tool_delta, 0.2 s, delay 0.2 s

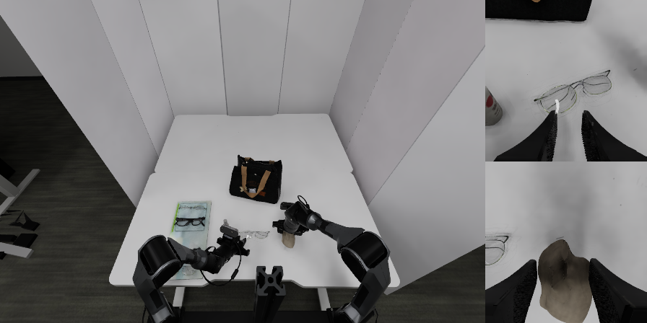R 179 894 430, 2 99 16, 99 1 -15, 51. L -24 909 400, 46 62 64, 87 -17 -46, 24. Camera 973, -1 72 69, 100 2 0

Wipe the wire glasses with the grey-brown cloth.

R491477505498498500490 L500492502508509499501
